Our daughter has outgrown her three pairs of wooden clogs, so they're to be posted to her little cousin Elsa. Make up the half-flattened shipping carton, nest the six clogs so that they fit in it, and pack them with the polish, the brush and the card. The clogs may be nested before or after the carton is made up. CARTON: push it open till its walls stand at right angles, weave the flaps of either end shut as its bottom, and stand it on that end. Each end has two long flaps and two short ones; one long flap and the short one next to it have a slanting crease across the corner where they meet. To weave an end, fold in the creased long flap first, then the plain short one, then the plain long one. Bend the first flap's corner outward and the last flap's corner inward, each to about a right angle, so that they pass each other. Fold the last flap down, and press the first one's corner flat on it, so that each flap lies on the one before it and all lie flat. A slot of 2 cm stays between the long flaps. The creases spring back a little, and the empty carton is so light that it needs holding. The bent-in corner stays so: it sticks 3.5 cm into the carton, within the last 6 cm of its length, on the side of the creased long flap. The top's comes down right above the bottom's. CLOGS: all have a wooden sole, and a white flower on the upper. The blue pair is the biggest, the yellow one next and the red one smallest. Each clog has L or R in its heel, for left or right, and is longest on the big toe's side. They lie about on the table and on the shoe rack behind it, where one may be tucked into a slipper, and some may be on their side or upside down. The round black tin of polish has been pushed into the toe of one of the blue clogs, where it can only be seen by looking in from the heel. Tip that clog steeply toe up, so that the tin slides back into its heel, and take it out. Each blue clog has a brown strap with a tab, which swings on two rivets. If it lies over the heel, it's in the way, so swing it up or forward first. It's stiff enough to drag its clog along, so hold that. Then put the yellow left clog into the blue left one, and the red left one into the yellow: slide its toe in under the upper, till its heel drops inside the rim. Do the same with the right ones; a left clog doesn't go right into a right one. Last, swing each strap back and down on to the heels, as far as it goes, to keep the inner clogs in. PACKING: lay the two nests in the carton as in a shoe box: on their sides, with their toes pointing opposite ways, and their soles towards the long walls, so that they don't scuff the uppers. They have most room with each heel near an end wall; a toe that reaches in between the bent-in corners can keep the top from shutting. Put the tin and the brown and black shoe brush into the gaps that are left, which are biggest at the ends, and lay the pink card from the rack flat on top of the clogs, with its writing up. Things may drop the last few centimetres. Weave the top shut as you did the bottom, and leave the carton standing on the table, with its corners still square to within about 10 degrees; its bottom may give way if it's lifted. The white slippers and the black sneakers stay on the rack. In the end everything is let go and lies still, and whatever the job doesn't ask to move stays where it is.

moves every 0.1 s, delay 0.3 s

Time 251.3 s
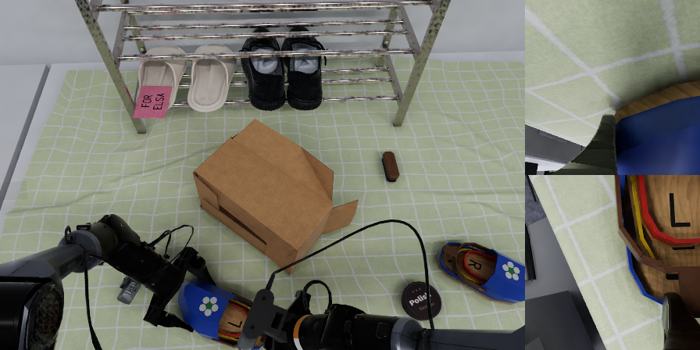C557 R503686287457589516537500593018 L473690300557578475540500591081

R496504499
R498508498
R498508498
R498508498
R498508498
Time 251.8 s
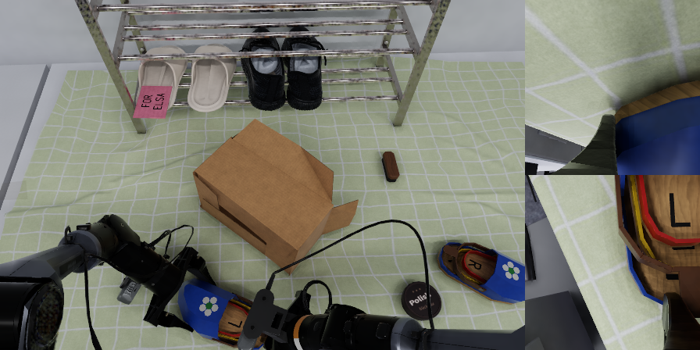C557 R503686287457589516537500593018 L473690300557578475540500591081

R498508498
R498508498
R498508498
R498508498499501500519 L500500500500500500519
R498508498499501500519 L500500500500500500519
R500506498499500500511 L500500501501501500516
R504507496499499497500 L500499504503503499500
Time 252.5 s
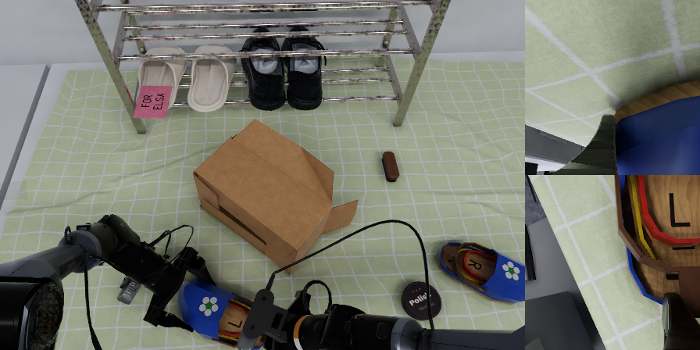C557 R502687287457589517537501593021 L473690300557578474540501592082

R505506496499499497500 L500499504504503499500
R505505496498500497500 L500499504503503499500
R506505496498500497500 L500499504503502499500
R511492494498500497500 L500499503
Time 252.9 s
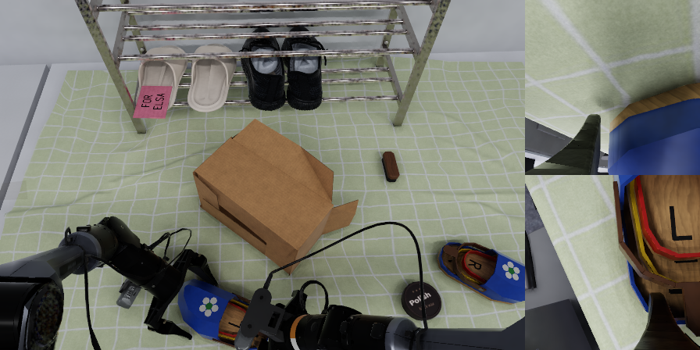C557 R501687288455587517538501593036 L473690299557578474538504593099

R516478492 L500499502
R518466492 L506499499
R513458494 L510500497
R505456498502500504500 L512500496
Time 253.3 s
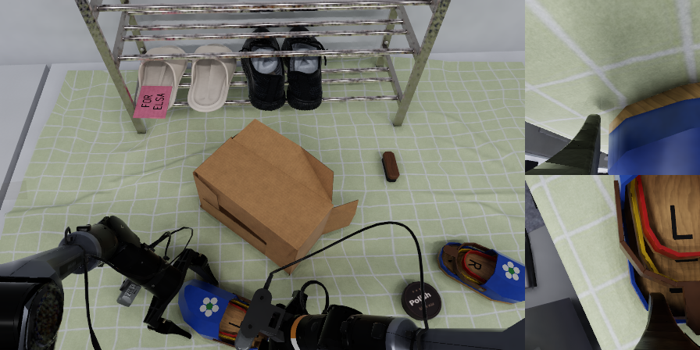C557 R502687287457589516537501593036 L473690299557578474540502592099

R499466500502500505500 L509500496
R496469501502500505500 L507500495
R496470502502500505500 L506500495
R496469502502500505500 L506500495
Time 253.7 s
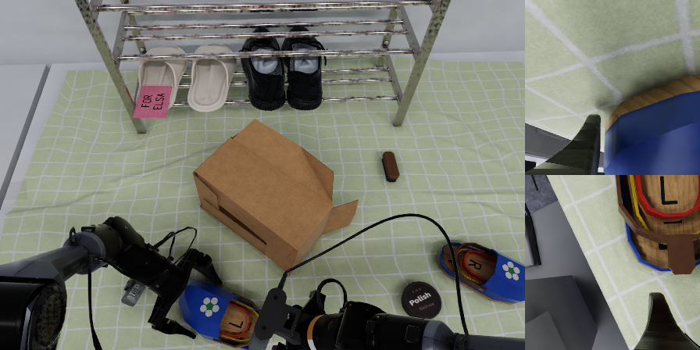C557 R509679284461591514538501593036 L475690299558578474540501591099

R495470502502500505500 L506499496
R495473502502500505500 L505499496
R495475502503500505500 L505499496501499501500
R495476502503500506500 L504500496
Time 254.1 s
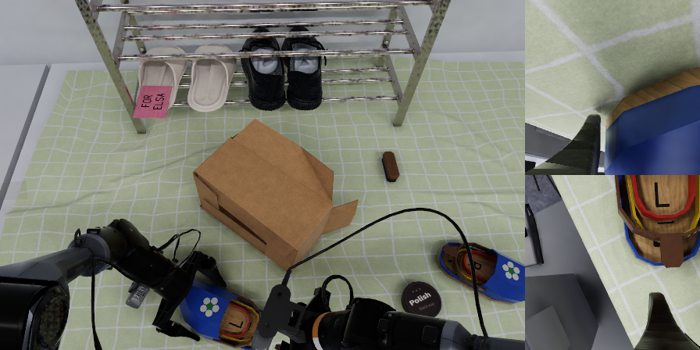C557 R510674284462591514538501593036 L477690298557578474541500591099

R495476503503500506500 L504500497
R495476503503500505500 L504499497
R494479503503500505500 L503499497
R494482503503500505500 L502499497
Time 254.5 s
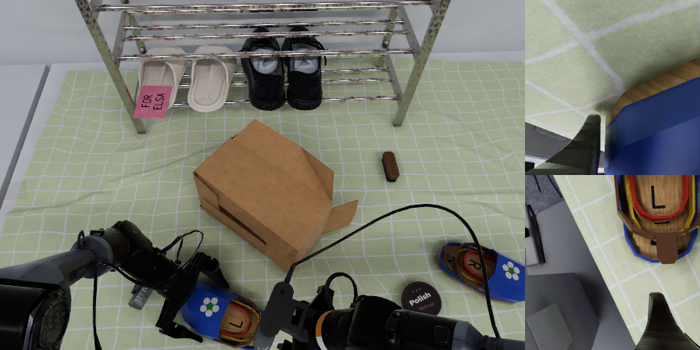C557 R511670284462591514538502592036 L478690298557578474541500591099

R493484503503499505500 L501499497
R493484503503499505500 L501499498
R493484503503499505500 L501499498
R493484503503499505500 L500500498500499501460
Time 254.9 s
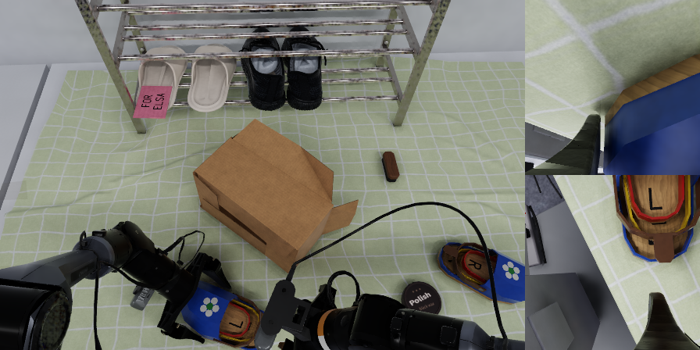C557 R511669284462591514539502592036 L479690297557578474541500591099

R494487502502499505500 L500500499500499501460
R496492502502499503500 L500500500500499500460
R497496501 L500500500500500500460
R498498501 L500500501500500500460
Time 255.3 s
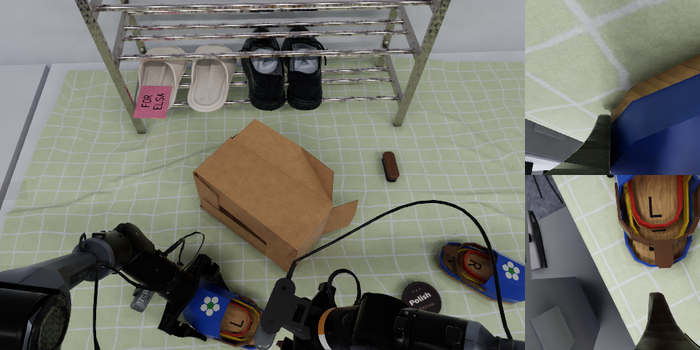C557 R510666284459590515539502592036 L479690297557578475540500592086

R498499501
hold
hold
hold
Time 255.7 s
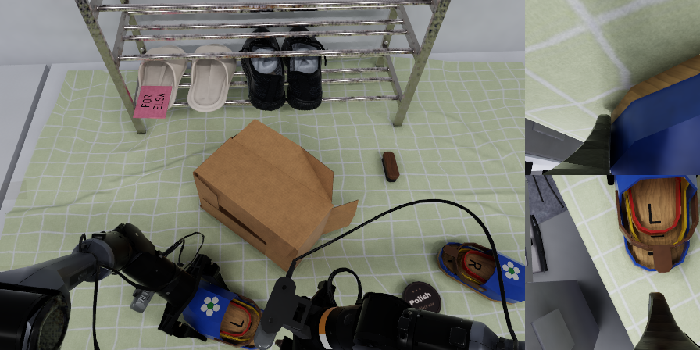C557 R510665284458589516538501592036 L479690297557578475540500592086

hold
hold
R496488516500503500464 L497485501500498500490
R491475532500506500464 L493469501500497500490
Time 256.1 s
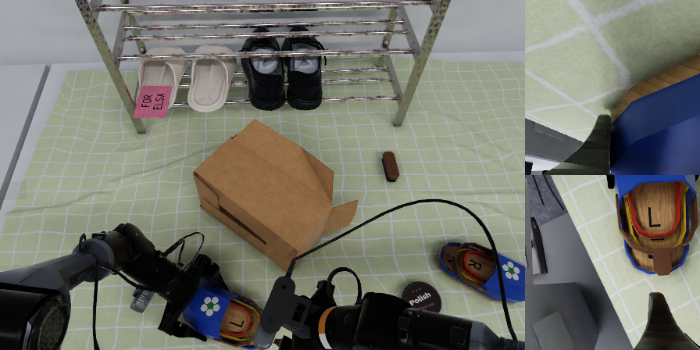C557 R509665284457589516538501593036 L479690297557578475540500592086

R490471539499508500479 L482469501500492500490
R493475537498508499500 L473477500500489499490
R495483530497507498500 L470487500499487499490
R495485530497507497500 L468493498498487499490
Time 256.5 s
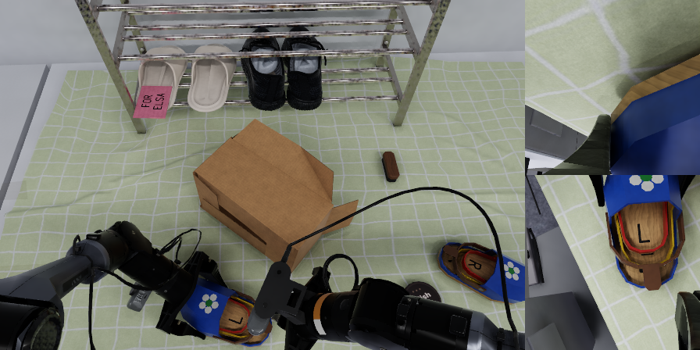C557 R505656292455587521541500591000 L477684298557579479536500593086

R494485532497507497500 L468494497498486498490
R494486531497507498500 L469495497499487498490
R494490533497507498500 L469495497499487498490
R493493535497506498500 L469495498500487498490
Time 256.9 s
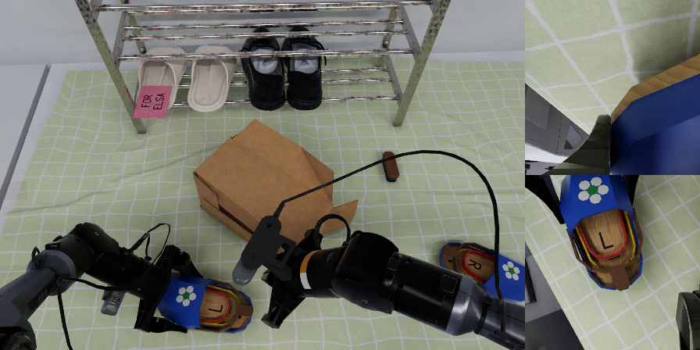C557 R502649302456587523547500588000 L468682299560579488521499598086

R493495534497506498500 L471495497500488498490
R493499536497506499500 L470496497500488498490
R492501538497506499500 L469496497500488498490
R492503536497505499500 L471496497500488498490
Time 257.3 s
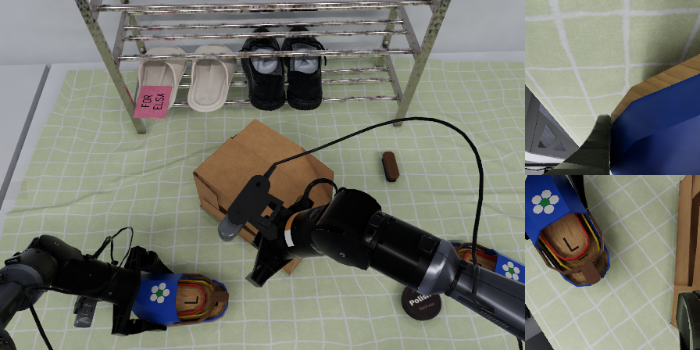C557 R498644314458587527552499585000 L457681300561579499502500600086

R492504537497505499500 L471495498500488498490
R491505538497505499500 L471495498500488498490
R492505536497505499500 L472495498500488498490
R496506522497503499500 L467495500500486499490
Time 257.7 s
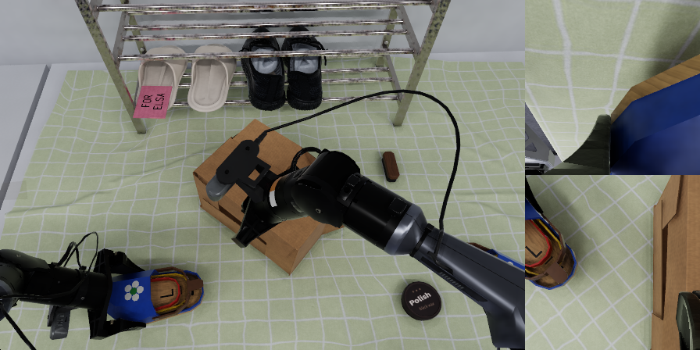C557 R494642327459586530557499582000 L446681301560579510484500599086

R500507509496502499500 L462495501501484499490
R502506501496501499500 L471495501500488498490
R502505499496500499500 L470496501500488498490
R503506499497500499500 L467496501500486497490
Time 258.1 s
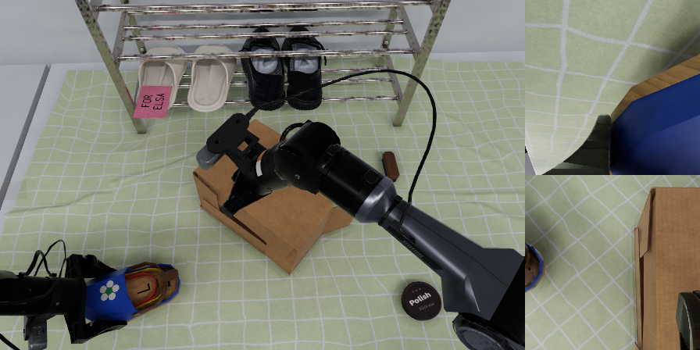C557 R490642338460586532561499580000 L435680301558579520467500594086

R503506499497501499500 L473497500500488497490
R502506499 L472497501500487497490
R502506499 L473497502500487497490
R501504499 L472496502500487497490
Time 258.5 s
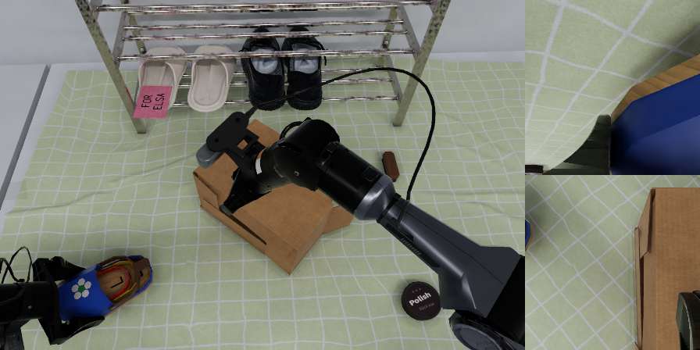C557 R490642338460586531560499580000 L424679301553579530452499588086

R501502499 L482496502500491497490
L485497502501492497490
L487497502501493497490
L487497503501493497490
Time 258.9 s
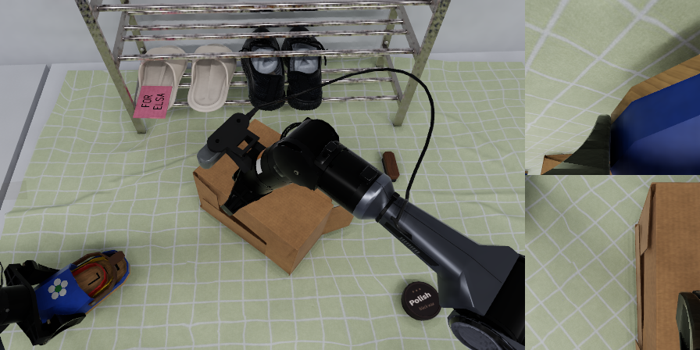C557 R491643338461587530561500580000 L415679301548580537440499580086

L488497503501494498490
L489497502501494498490
L490497502501495498490
L490498502501495498490
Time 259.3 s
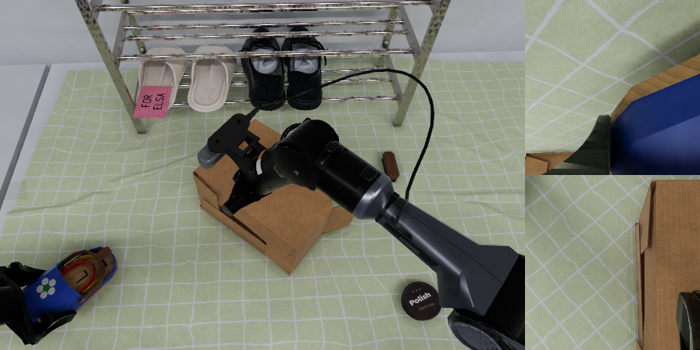C557 R491643338461587529561500579000 L411679302546579540434500575086

L490498502501495498490
L491498502501496498490
L494498502501497499490
L496498502
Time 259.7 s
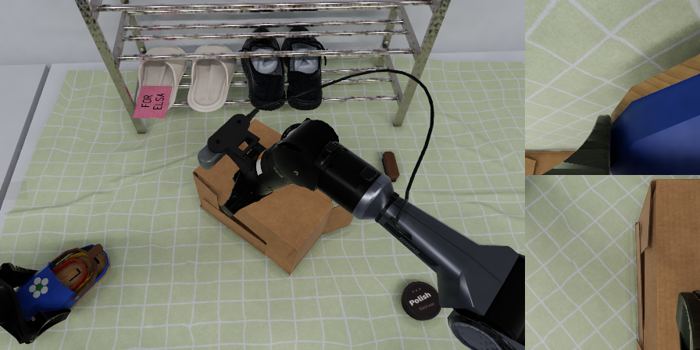C557 R491643338461587529561500579000 L408679302544579543430500571086

L498498501
L498498501
L498498501
L498498501
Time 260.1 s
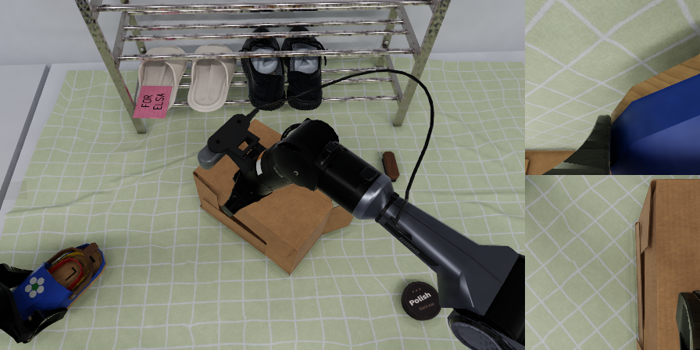C557 R491643338461587529561500579000 L406679302543579544428500570086

L499498501
hold
hold
hold
hold
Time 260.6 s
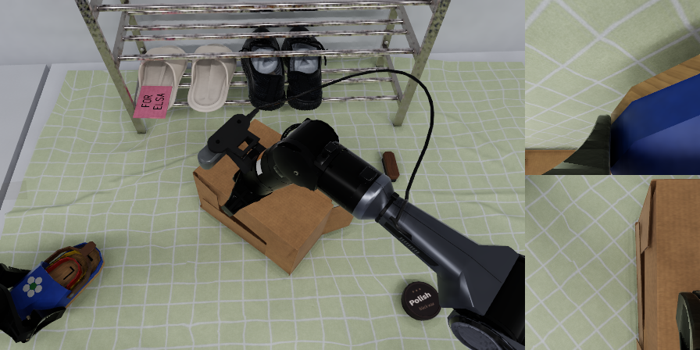C557 R491643338461587529561500579000 L405678302542579545427500569086

hold
hold
hold
hold
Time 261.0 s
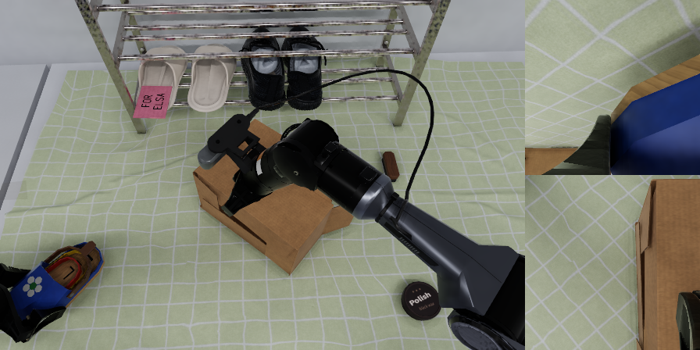C557 R491643338461587529561500579000 L406678302543578545427500569086

R499511500498501497500
R498522499495502494500
R497531499493502492500
R497535499493503491500
R499529498495502492500
R501523496496501494500
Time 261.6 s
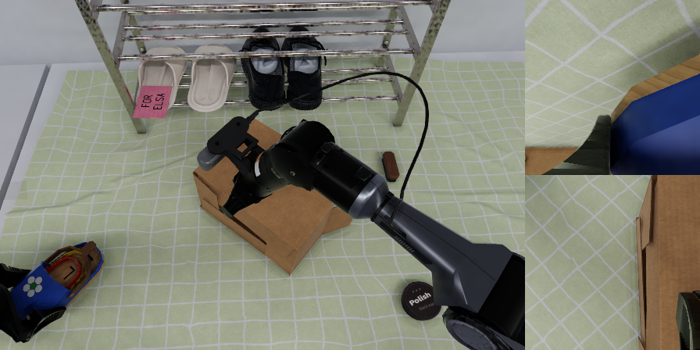C557 R491647338464589527562502578000 L406678302543578545427501569086

R503519496497500495500
R505522496497499494500
R505521496497499494500
R505520496497499494500
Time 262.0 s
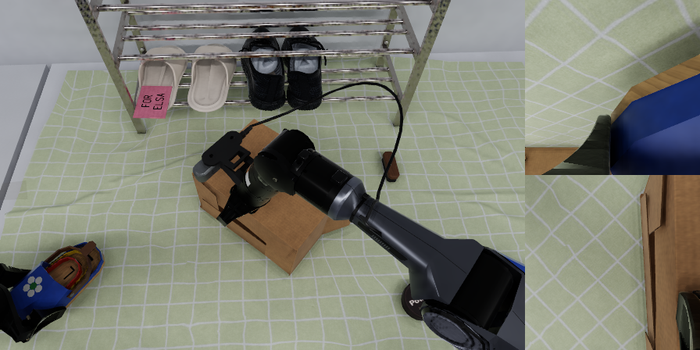C557 R491655337471593522564502577000 L406678302543578545427501569086

R498520489499500493500
R491519482501500492500
R485520477503500491500
R482520475504500491500
R482522475504500491500
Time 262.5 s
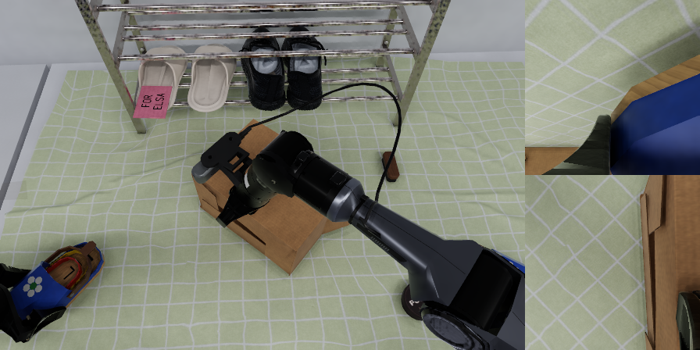C557 R490655336472593524564500577000 L406678302543578545427501569086

R482523477505500491500
R483524480505500492500
R483524483506500492500
R483524484506500493500
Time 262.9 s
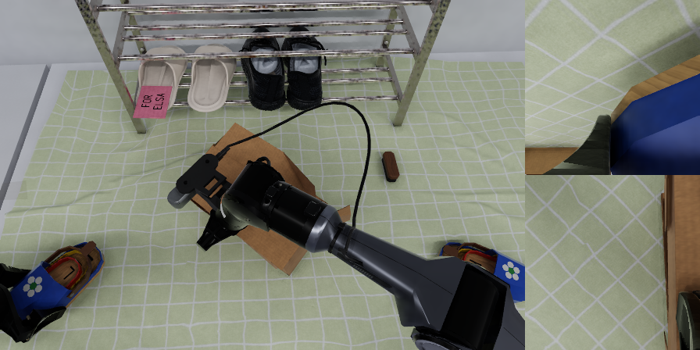C557 R483656327476593530564492577000 L406678302543578545427501569086

R484523486507501494500
R484521487509501496500
R483517486511499499500
R483516486511499499500
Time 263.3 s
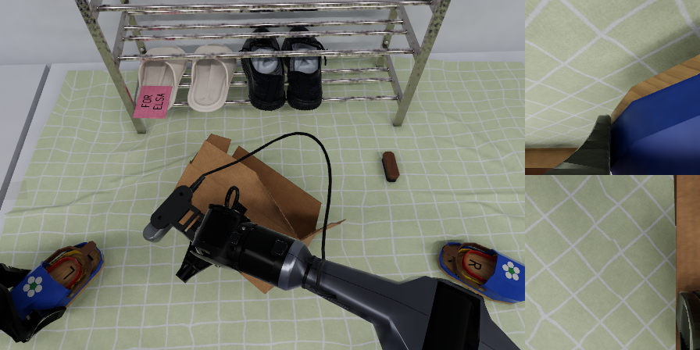C557 R477662319481592535562483577000 L406678302543578545427501569086

R481517485509499499500
R480507483506500501500
R480497482504500503500
R478487481503500506500
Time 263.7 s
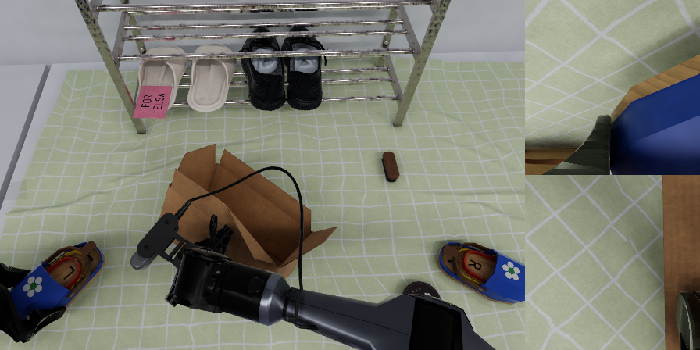C557 R472668314484588544561474575000 L406678302543578545427501569086

R478482481503501507500
R479476481504501507500
R480471482504501507500
R488455490505501508500
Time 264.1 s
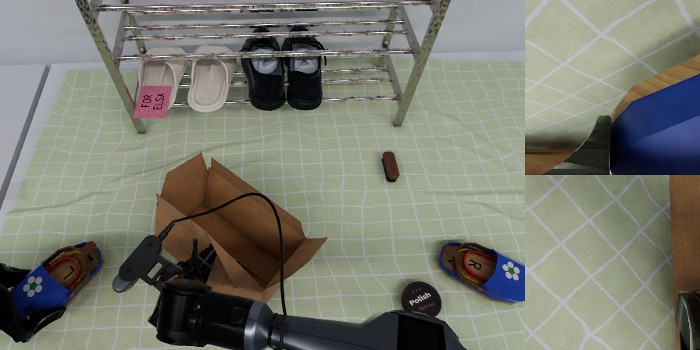C557 R466668307480586547562474574000 L406678302543578545427501569086

R496442498505501510500
R503433505506501511500
R505426508507501512500
R504446507506501508500
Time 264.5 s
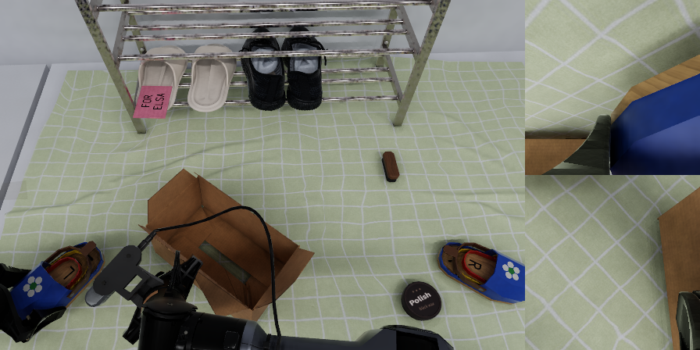C557 R460658301473583549564478573000 L406678302543578545427501569086

R503470505504500503500
R503489503
R502496502
R501497502
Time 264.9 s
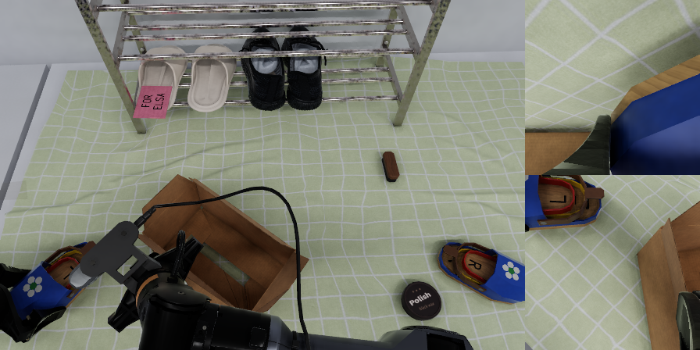C557 R460639302464577553568483572000 L406678302543578545427501569086

R501496502
R501496502
R500497502
hold
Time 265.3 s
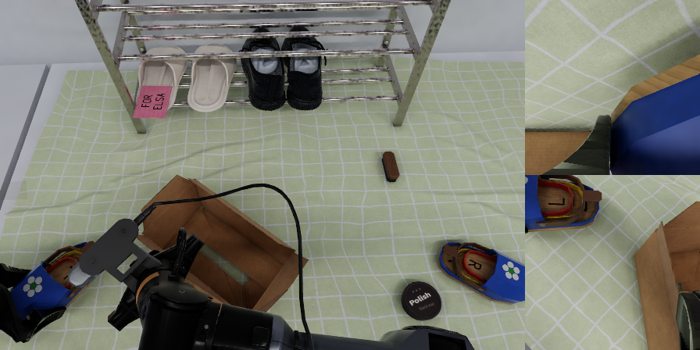C557 R460638302464577553567482572000 L406678302543578545427501569086

hold
hold
hold
hold
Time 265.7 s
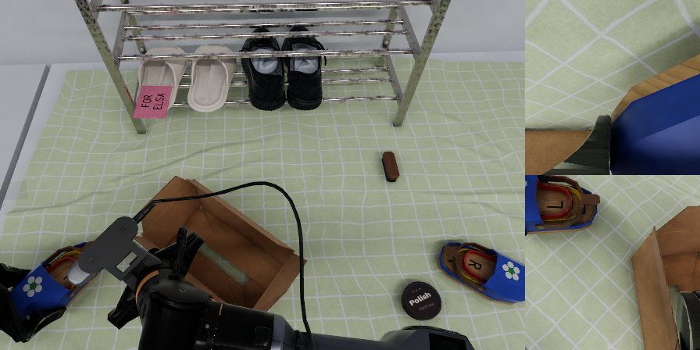C557 R460637303464576554567481572000 L406678302543578545427501569086

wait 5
R511494509502499499540
R522488517503499497540
R529483524505499496529
R532478528506498497509
R532478528506497497500
R530479526506497497500
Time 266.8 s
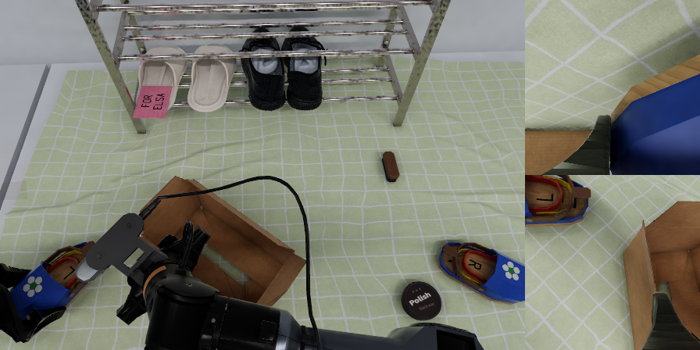C557 R464637306467577555566478572035 L406678302543578545427501569086

R531485527506497496500
R533491527505497495500
R531496526505497495500
R525511521504497496500
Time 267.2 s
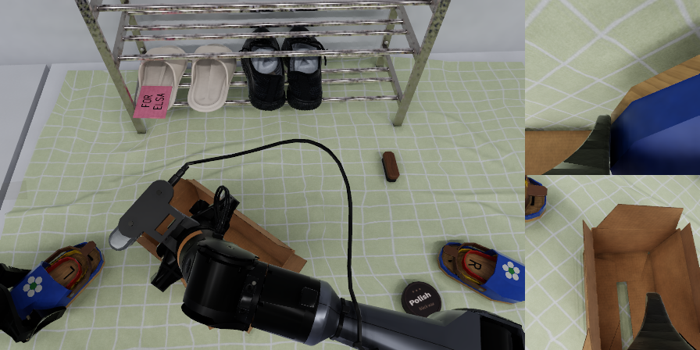C557 R474630315469575559563470571040 L406678302543578545427501569086

R519524516502497496500
R514531513501498497500
R510535511501498498500
R508536509500499499500
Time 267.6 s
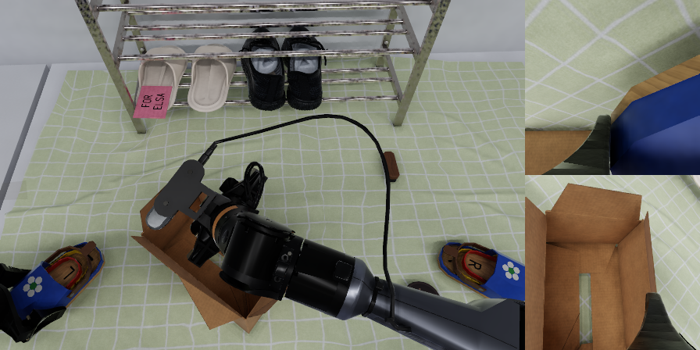C557 R484632323473574561559463571040 L406678302543578545427501569086

R505532508500499500500
R501528512
R496525516
R493526519
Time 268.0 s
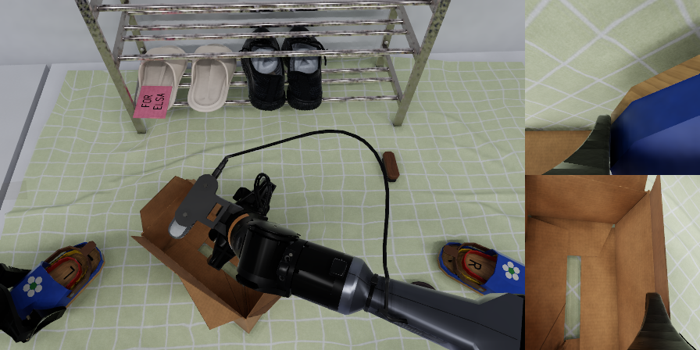C557 R489646327476576561555459573040 L406678302543578545427501569086

R492528520
R495520513499500501460
R497510507500501501460
R497502502500500502476
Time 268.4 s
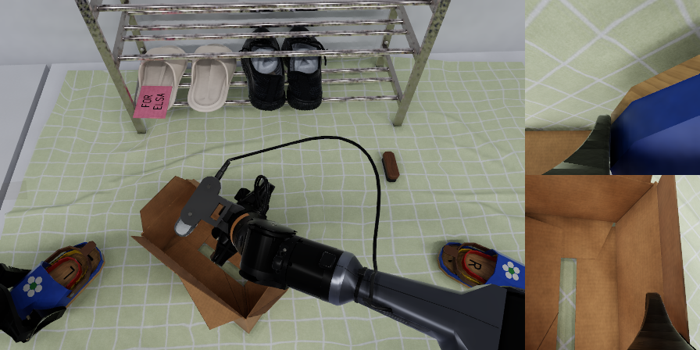C557 R488652331476576561555459573040 L406678302543578545427501569086

R497499501
R497499500
R497499500
R498499500
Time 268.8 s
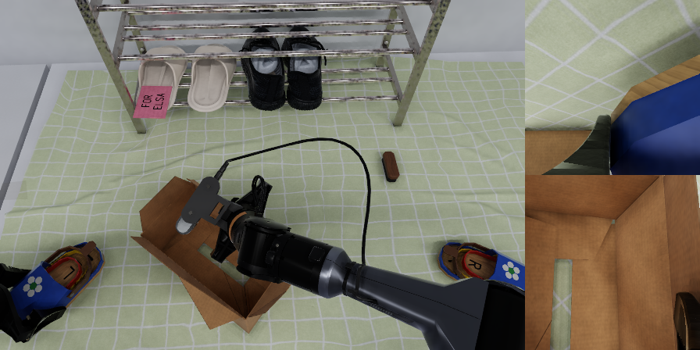C557 R487656334477576561555459573003 L406678302543578545427501569086

R500499502494500507498
R502500504488501511498
R504499505483500514498
R504497503481500516498
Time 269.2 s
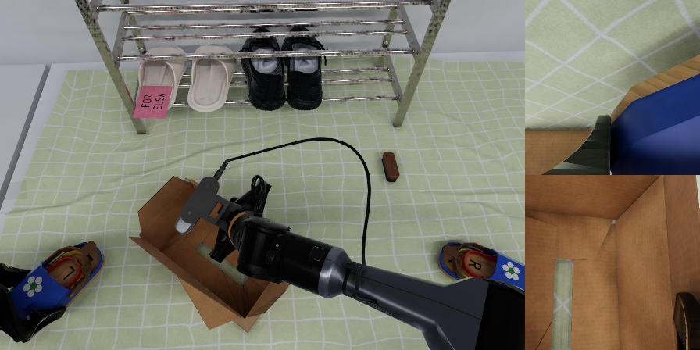C557 R487656334476576561555459573003 L406678302543578545427501569086

R504498502480500516498
R503498501480500516498
R502498500480499517498
R502499500480499517498
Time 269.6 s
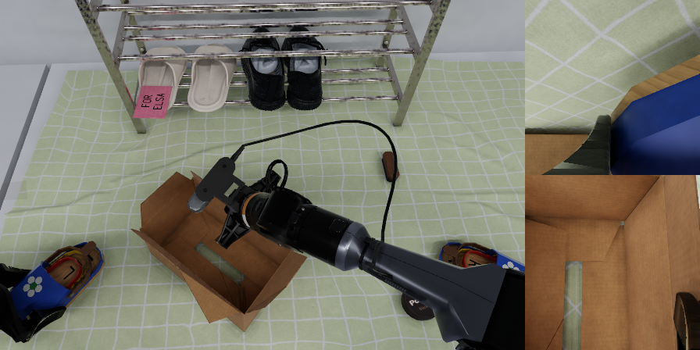C557 R488656337465581547560480577003 L406678302543578545427501569086

R502500500480499517498
R502501499480498516498
R502502499480497515498
R501502499480497516498
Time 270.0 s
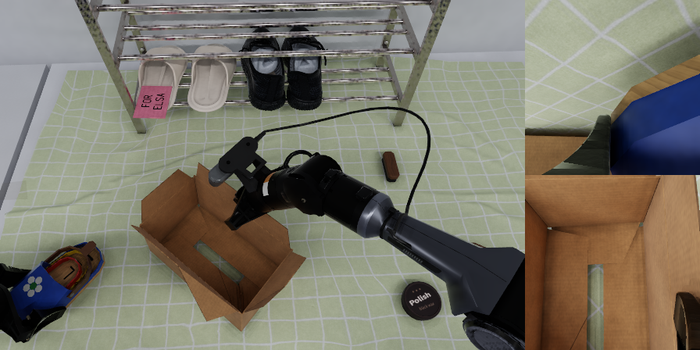C557 R490656339451582531563508578003 L406678302543578545427501569086

R501503498480497516498
R500503497480497516498
R500503497480497516498
R499503496480496516498
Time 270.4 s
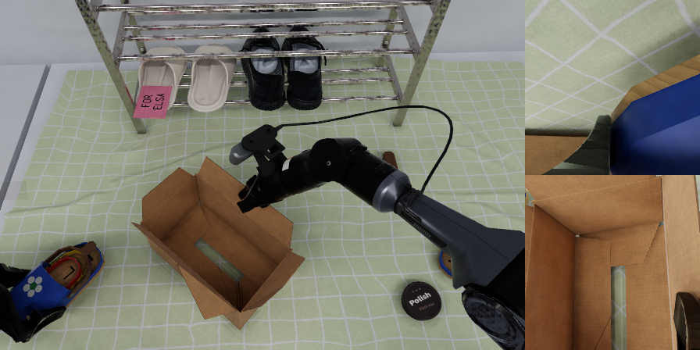C557 R492656341438577515560535573003 L406678302543578545427501569086

R498502495486496511498
R497500493492496507498
R496499492496497503498
R496499492497497502498
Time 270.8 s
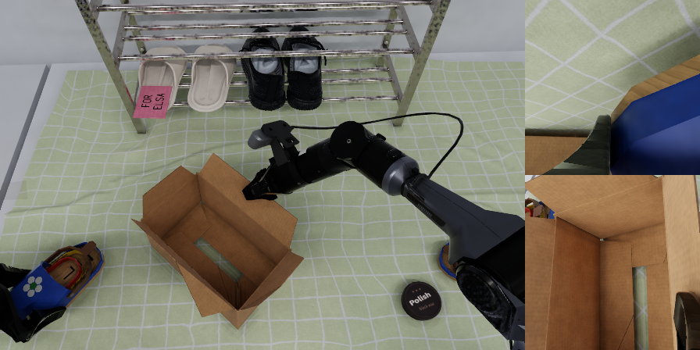C557 R493657343426567501553557563003 L406678302543578545427501569086

R497499492498497502498
R497499492498497502498
R497500493498497501498
R498500495
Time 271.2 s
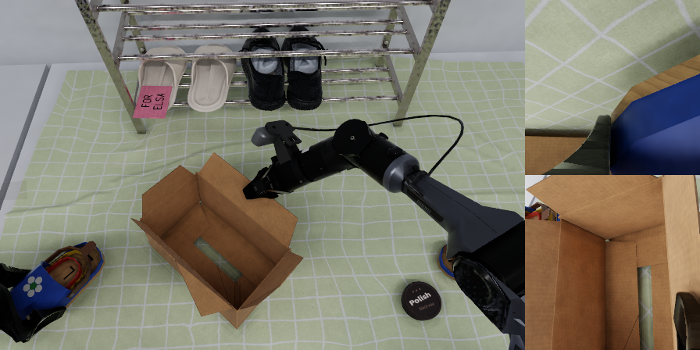C557 R493657343424565499551560561003 L406678302543578545427501569086

R499499496
R499499498
hold
hold
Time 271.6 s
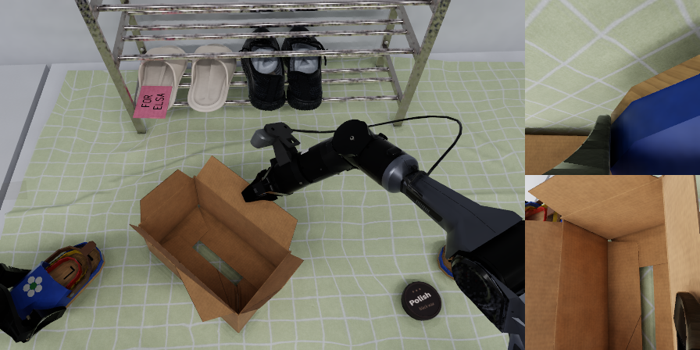C557 R492657342424564496549562561003 L406678302543578545427501569086

hold
R500499500500500500522 L503486504504503506490
R500500500500500500522 L505472507509505511490
R500499501500501500515 L505472507509505511490
R511489502 L509467508510507513490
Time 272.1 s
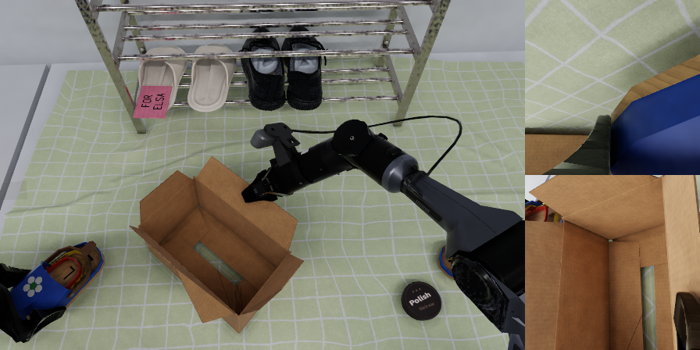C557 R492657341424564496549562561006 L406678302543578545427500569086

R523480502 L512463509511508515490
R526466492506499498540 L513456511514509517490
R527457484511497496540 L513453512515509518490
R521453473516495494540 L512452512515509519490
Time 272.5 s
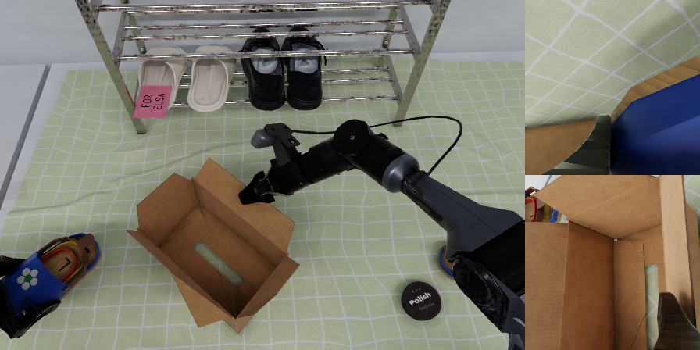C557 R493656341423564495549563560024 L406669304535579550432484572086

R516453466519494492538 L510450513516509520490
R512454463520494492525 L510449514516509520490
R509455461521494491509 L510449514516509520490
R510455462521494491500 L510449514516509520490
